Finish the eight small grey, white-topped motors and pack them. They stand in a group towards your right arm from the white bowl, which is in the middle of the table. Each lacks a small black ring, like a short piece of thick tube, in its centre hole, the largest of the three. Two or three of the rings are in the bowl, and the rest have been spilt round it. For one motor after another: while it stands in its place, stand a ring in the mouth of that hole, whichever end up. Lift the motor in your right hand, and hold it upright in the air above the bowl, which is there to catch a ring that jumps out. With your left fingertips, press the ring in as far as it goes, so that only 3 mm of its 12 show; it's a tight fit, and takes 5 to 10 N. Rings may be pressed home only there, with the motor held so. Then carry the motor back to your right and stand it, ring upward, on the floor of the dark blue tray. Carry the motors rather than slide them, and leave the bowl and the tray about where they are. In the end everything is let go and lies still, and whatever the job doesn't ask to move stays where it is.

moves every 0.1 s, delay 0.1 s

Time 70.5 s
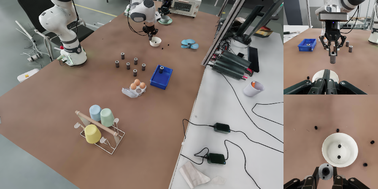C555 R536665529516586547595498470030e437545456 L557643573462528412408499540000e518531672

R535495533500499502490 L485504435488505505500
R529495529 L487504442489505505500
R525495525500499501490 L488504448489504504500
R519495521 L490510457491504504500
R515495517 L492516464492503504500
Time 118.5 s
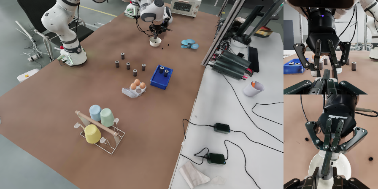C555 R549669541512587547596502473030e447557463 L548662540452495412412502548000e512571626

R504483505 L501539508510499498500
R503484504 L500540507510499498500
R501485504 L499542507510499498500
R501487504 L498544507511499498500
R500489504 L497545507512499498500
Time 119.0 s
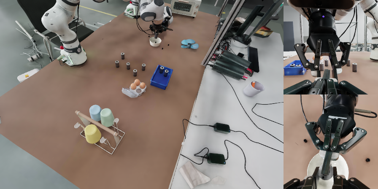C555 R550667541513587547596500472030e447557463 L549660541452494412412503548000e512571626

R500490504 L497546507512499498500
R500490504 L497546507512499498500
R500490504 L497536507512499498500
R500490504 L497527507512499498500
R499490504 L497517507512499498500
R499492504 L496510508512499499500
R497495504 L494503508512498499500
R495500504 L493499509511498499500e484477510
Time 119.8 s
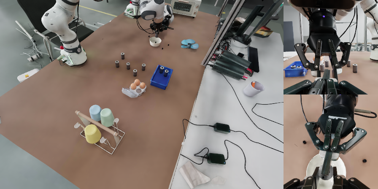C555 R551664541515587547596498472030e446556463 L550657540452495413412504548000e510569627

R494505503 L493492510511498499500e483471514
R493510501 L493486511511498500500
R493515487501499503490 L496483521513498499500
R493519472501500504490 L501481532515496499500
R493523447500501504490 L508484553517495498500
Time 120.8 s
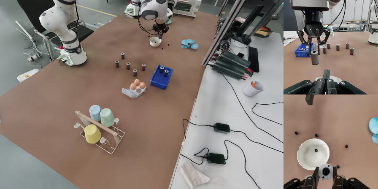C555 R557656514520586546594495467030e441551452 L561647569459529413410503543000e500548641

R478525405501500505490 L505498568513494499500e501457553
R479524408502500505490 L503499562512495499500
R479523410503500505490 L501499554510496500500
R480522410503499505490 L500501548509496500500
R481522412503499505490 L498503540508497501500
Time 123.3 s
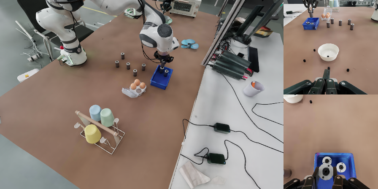C555 R555661433521587544592498461030e433554425 L567647601470552420407502536000e494537655

R494529497502498502490 L497499501
R494527497502498502490 L497499501
R494528498502498502490 L498498501
R493528498502498502490 L499498500
R493529498502498502490
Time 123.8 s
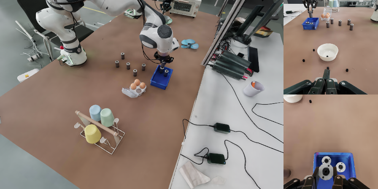C555 R555662432521587544592497461030e434555424 L566647601470551420407500536000e495536656

R493529498502498502490
R493529498502498502490
R493529498502498502490
R493529498502498502490
R494526498502498502490
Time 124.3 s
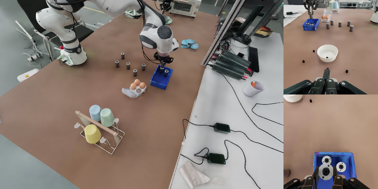C555 R555664432521587545592498461030e434556424 L566647601469550419406500535000e495535658

R496518499
R500508500
hold
R501497500
R500497500
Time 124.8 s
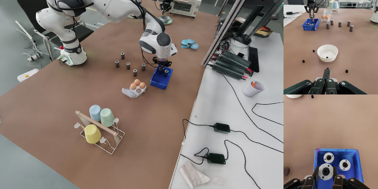C555 R553670432519586547593500462030e435559422 L566647601469550419406500535000e495535658

R500498500
R499498500
R499499500
R498499500
R498499500
R499505500
R499511499
R500520500
R502528501
R502532501
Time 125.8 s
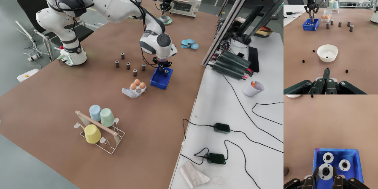C555 R554672432519586547593500462030e436560422 L566647601469550419406500535000e495535658

R502531501
R502525499
R502520498
R502515497
R502513497
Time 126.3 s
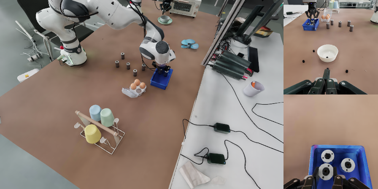C555 R554681433519586547593500462030e439565421 L566647601469550419406500535000e495535658

R501512497
R501512498
R501511498
R500508497
R499506496
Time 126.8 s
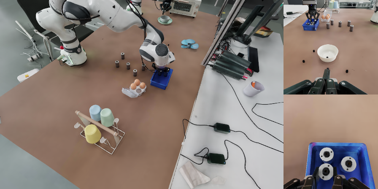C555 R554685433519586547593500462030e440567420 L566647601469550419406500535000e496535658

R499504496
R499503496
R499502497
R499502497
R499502498
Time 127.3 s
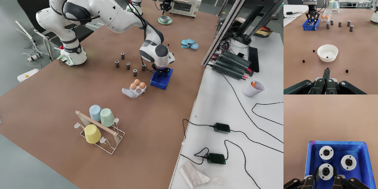C555 R554686432519586547593500462030e440567420 L566647601469550419406500535000e496535658

R499502498
R499502498
R499502498
R499502498
R499502498
R499502498
R499502498500501501514
R499502498500501501508
R499502498500501501508
hold
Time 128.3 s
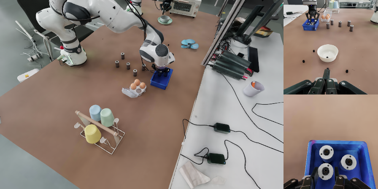C555 R554686432519587546593500463038e440567420 L566647601469550419406500535000e496535658

hold
R500499502
R500499502
R500498502
R500498502
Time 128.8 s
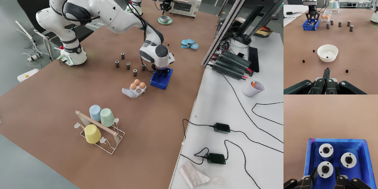C555 R554686431519587546593500463038e440567420 L566647601469550419406500535000e496535658

R500499502
R500499502
R500499502
R498490502
R496480501
R495465503
R494451505
R493445516
R492445527
R490458547
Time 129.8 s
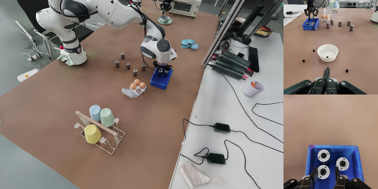C555 R556676432520586546592499462038e439564421 L567647601469551419406500535000e495535657

R488472564
R486486580
R486494588
R486496591
R485496590
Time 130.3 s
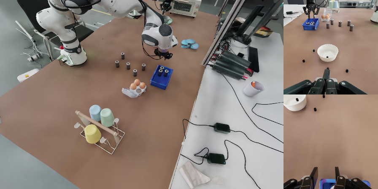C555 R557669457519586547593500463038e439558429 L567647601469551419406500535000e495535657

R485494588
R485493585
R486493584
R486493583
R487494583
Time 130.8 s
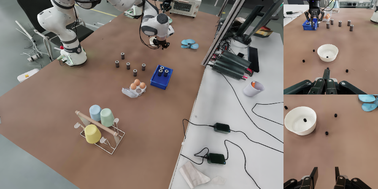C555 R556670492518586548593500463038e443556441 L567647601469551419406500535000e495535657

R488495581
R490497577498502500500
R492499572497503500500
R495500565497503500500
R498501561498502500500
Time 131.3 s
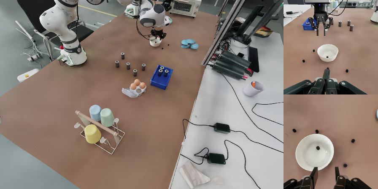C555 R553669526519586548592501462038e446557455 L567647601469551419406500535000e495535657

R501507553
R504514546
R505524533499502499500
R506532522
R506533511
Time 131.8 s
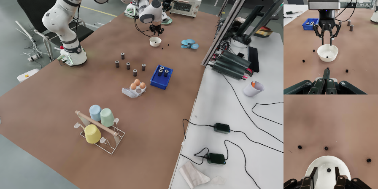C555 R552673546519586547592500461038e449560466 L567647601469551419407500535000e495535657

R506531504
R506523500
R505515499
R504507499
R503502500
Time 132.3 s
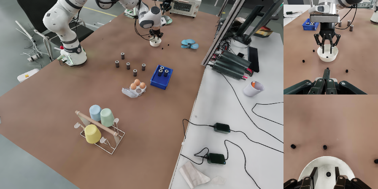C555 R553683548520586546592501460038e453567469 L566647601469551419407500536000e495535657

hold
hold
hold
hold
hold
hold
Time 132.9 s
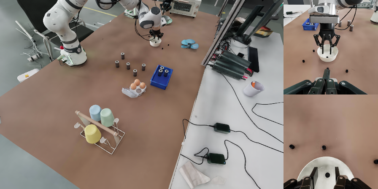C555 R553683548520586546592500460038e453567469 L566647601469551419407500536000e495535657

hold
hold
hold
hold
R499505499500500501486
R499511499500500501486
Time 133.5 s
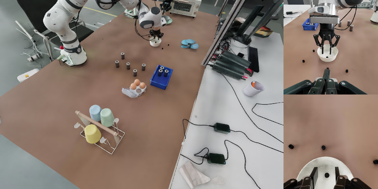C555 R553684548520587546592500460038e453568470 L566647601469551419407500536000e495535657

R499511500500500501487
R498514501
R499515502
R501515502
R502512502
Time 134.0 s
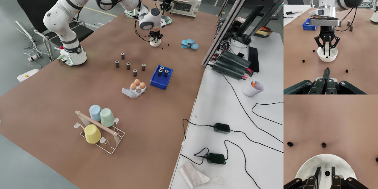C555 R553687548520587545591500460024e454569470 L566647601469551419407500536000e495535657

R502511502
R502511502
R502509502
R502510502
R503510502
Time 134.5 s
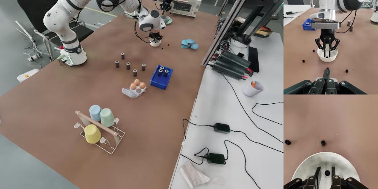C555 R552690547520587545591501459024e455571470 L566647601469551419407500536000e495535657

R503509502
R503507502
R502505502
R502504502
R502503502
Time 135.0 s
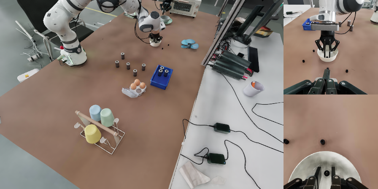C555 R553691548520587545591501459024e455572470 L566647601469551419407500536000e495535657

R502503502
R502503502
R502503502
R501503502
R501503501
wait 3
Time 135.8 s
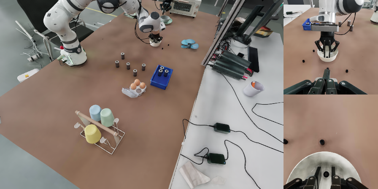C555 R553692548520587545591501459024e456573470 L566647601469551419407500536000e495535657

hold
hold
R500499501500500500476
R500499501500500500476
R500499501500500500477
R499500500500500500489
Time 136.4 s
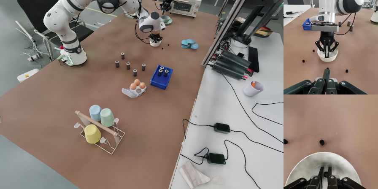C555 R553692548520587545592500460012e456573470 L566647601469551419407500536000e495535657

R499500500500500500489
R499500500500500500489
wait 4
R497488498
R495476496
R495460496
R493445495
R483442488
R472445480500501503490
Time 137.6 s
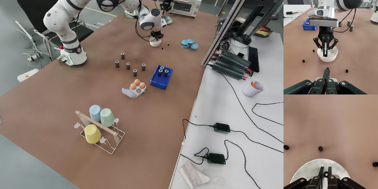C555 R556684549522586546592497460012e454569469 L566647601469551419407500536000e495535657

R455459468499501504490
R442471459499502505490
R428483448499502505490
R420489441500502504490
R413493435
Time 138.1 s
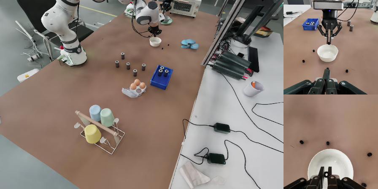C555 R546672540522586547592499460012e446555461 L566647601469551419407500536000e495535657

R410494432
R410495430498501502490
R410495431497501502490
R411497431496501501490
R413499430495502501490
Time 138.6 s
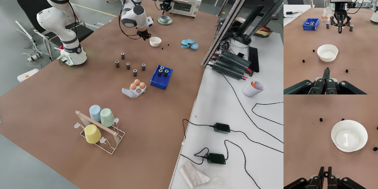C555 R520670519521584550592501461012e430543444 L566647601469551419407500536000e495535657

R416502432495502502490
R418505433494502502490
R425507437494502502490
R430509442494502502490
R437512448494502503490
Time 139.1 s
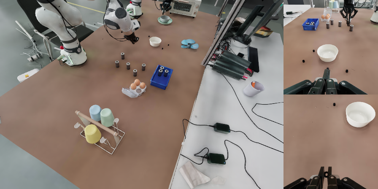C555 R492668497522584550592499461012e406535429 L566647601469551419407500536000e495535657

R442514454494501503490
R450518463495501503490
R455521469496500503490
R467524480498499503490
R478525489
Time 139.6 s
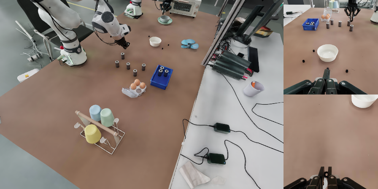C555 R478671484522586547591499459012e392533425 L566647601469551419407500536000e495535657

R486523495
R490520500
R492513503
R493508504
R494505502
